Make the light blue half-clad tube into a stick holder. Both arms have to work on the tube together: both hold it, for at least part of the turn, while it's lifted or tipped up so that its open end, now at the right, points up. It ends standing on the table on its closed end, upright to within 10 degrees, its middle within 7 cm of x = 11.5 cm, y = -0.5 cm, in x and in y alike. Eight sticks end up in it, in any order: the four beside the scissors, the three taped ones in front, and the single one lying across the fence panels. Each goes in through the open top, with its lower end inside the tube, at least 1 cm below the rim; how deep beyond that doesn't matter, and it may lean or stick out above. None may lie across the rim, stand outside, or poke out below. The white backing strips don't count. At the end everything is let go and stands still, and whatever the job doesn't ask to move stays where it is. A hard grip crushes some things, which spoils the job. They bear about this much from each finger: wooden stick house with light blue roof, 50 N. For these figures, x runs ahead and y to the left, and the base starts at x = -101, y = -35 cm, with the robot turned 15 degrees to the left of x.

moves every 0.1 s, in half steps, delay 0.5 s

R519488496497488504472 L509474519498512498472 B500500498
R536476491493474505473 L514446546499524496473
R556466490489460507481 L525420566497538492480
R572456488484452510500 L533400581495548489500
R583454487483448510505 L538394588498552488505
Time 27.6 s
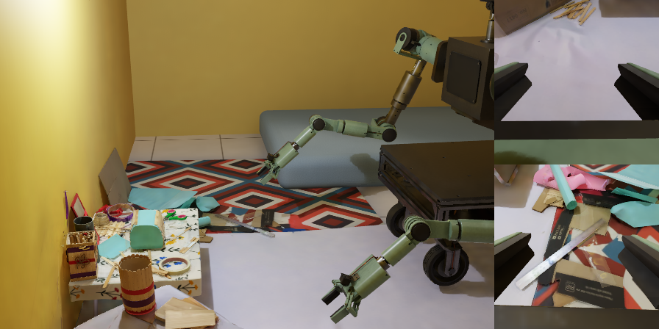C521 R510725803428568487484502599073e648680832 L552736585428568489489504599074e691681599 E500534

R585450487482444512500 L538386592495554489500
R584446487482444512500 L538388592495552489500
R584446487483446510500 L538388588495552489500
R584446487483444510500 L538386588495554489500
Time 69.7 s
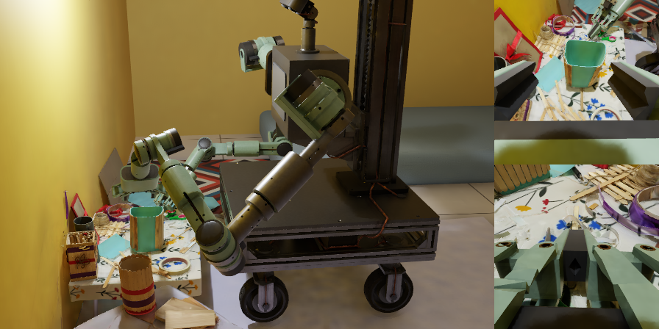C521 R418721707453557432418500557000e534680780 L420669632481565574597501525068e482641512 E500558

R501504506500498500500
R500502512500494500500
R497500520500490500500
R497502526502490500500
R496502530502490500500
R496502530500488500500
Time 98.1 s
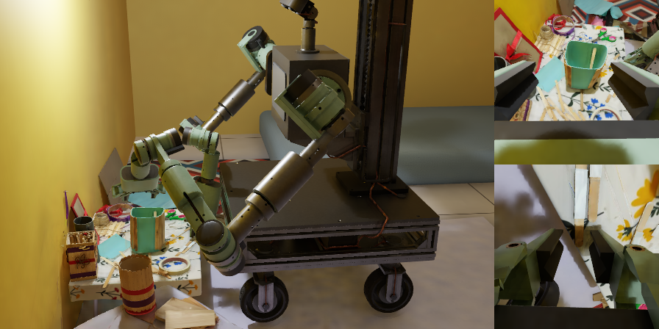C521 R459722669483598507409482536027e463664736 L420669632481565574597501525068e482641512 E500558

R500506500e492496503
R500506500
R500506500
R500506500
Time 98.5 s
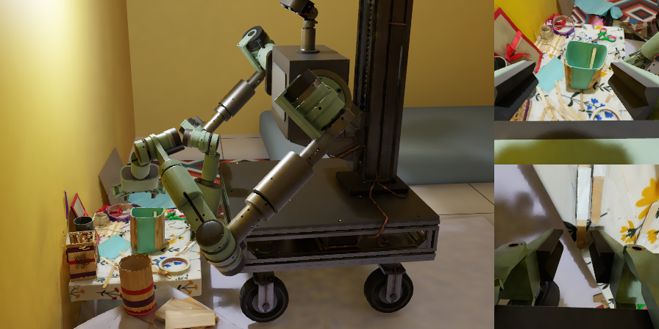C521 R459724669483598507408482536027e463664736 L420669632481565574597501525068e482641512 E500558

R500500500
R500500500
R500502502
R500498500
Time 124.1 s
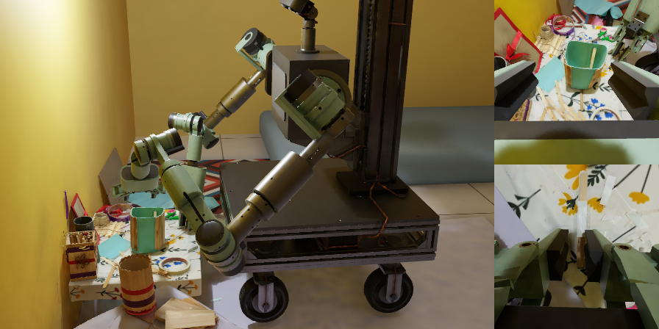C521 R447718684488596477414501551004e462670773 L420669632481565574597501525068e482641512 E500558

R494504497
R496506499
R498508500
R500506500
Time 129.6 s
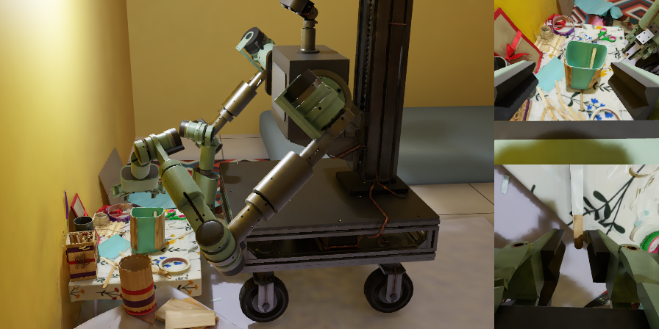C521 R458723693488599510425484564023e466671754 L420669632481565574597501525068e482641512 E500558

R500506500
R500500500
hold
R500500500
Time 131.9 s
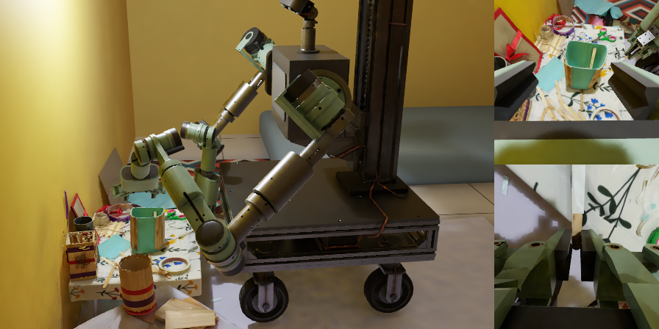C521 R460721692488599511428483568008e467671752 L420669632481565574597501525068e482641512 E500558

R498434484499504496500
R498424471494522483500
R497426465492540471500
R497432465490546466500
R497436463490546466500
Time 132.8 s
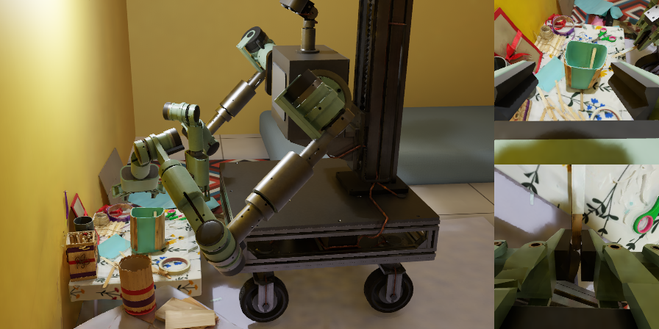C521 R459700684513599505451502587008e463664739 L420669632481565574597501525068e482641512 E500558

R497438465490546468500
R497438465490544468500e490490499
R487442462488544466500e485490508
R477446461488544466500
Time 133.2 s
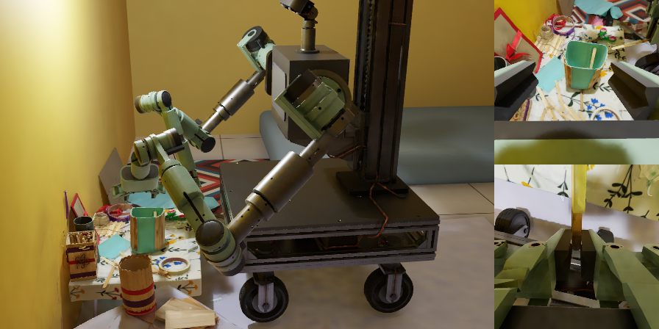C521 R458687677537592489487517598008e460659733 L420669632481565574597501525068e482641512 E500558

R449460457490546466500
R422472451490546466500
R408482448490546466500e469484518
R402484447490546466500e469484520
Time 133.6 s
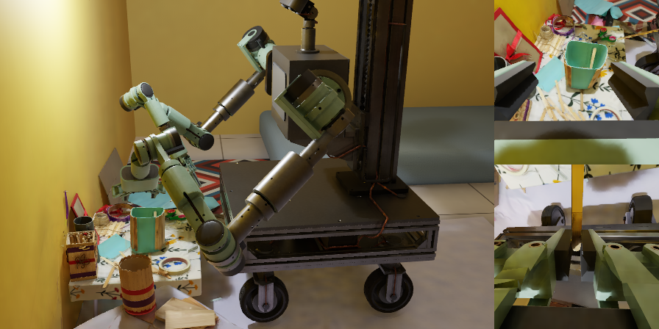C521 R458675670550581470520523595008e459657731 L420669632481565574597501525068e482641512 E500558

R418508463492540471500
R434530477493534477500
R455550490494528481500
R468564500496522483500
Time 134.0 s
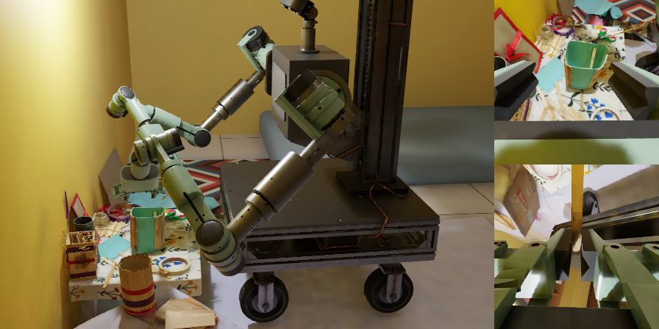C521 R443669659554564446558518580008e457655732 L420669632481565574597501525068e482641512 E500558

R475572505496520483500
R477572507496520485500
R481562508498518488500
R483552506497514490500
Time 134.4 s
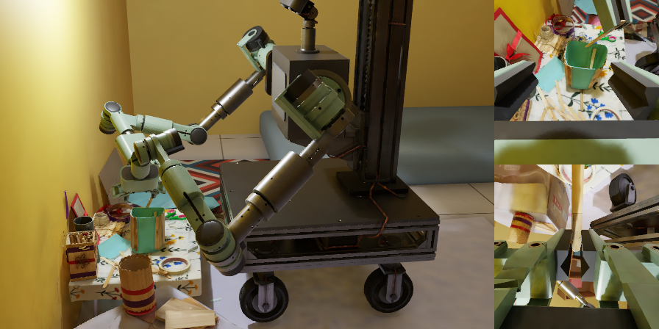C521 R427675653548550427580509559008e456657737 L420669632481565574597501525068e482641512 E500558

R492530503499508494510
R498508502500502498510
R498500500500500500508
hold
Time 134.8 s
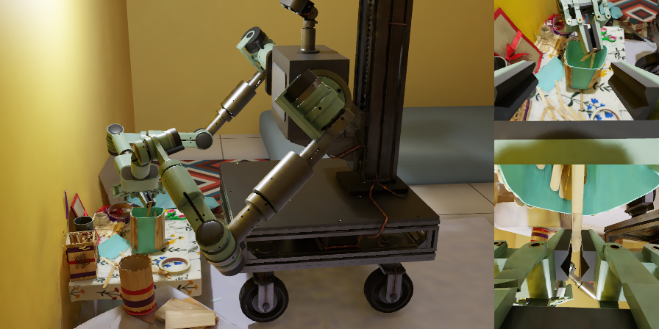C521 R423688654543544421588502548008e460661741 L420669632481565574597501525068e482641512 E500558

hold
hold
hold
hold
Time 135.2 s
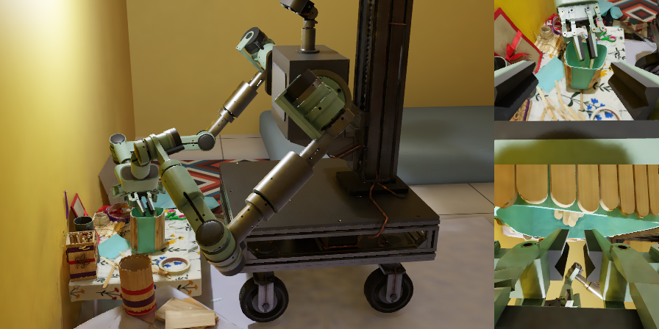C521 R422692655541542419589500545016e461663743 L420669632481565574597501525068e482641512 E500558

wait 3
R500472502
R500442502502500502500
R494442513522500513540
R488452527542500522540
R484464530547498526532
R484476532549498529513
R483478534551500529500
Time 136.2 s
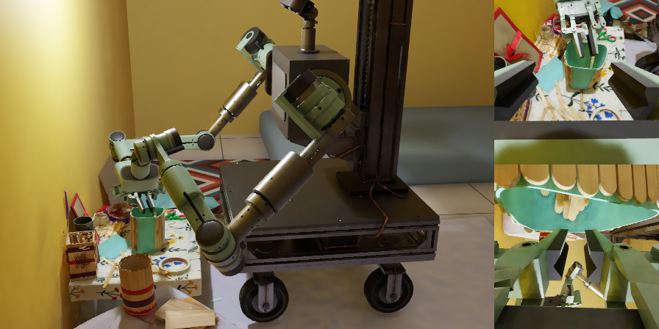C521 R421687655540543419590499544017e460662742 L420669632481565574597501525068e482641512 E500558

R481478534551500527500
R484478530547498524500
R486478528545498524500
R487484522534500519500
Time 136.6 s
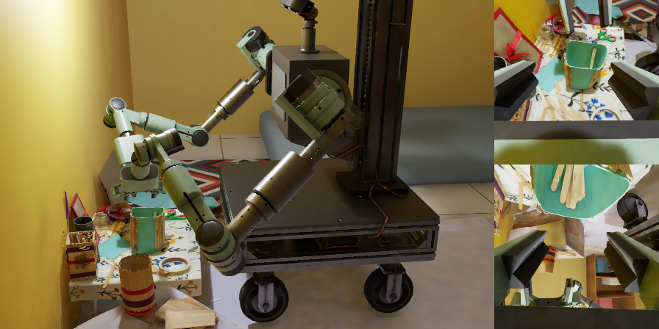C521 R419678662529577443589500545058e452654737 L420669632481565574597501525068e482641512 E500558

R492488515522500513500
R497494508511500508500
hold
hold
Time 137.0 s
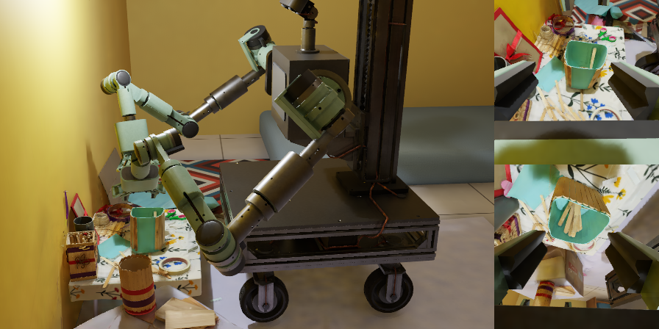C521 R416674669515595471589500545058e446646733 L420669632481565574597501525068e482641512 E500558

hold
hold
hold
hold
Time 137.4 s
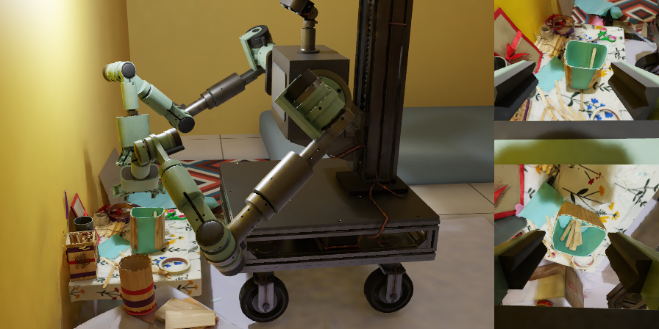C521 R415672670509598481589501545058e444641730 L420669632481565574597501525068e482641512 E500558

hold
hold
hold
hold
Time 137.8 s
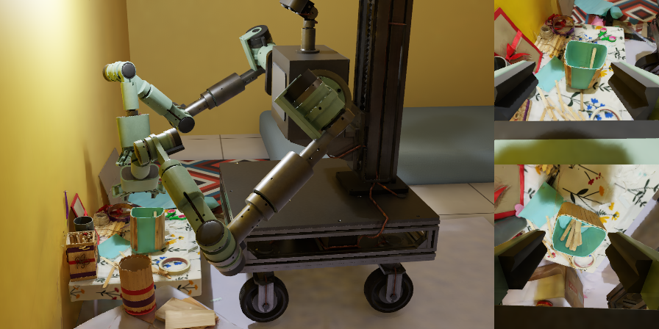C521 R415672670509598481589501545058e444641730 L420669632481565574597501525068e482641512 E500558

hold
hold
hold
hold
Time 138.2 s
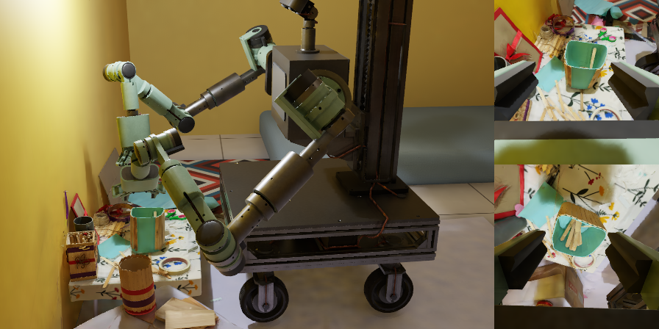C521 R415672670509598481589501545058e444641730 L420669632481565574597501525068e482641512 E500558

done
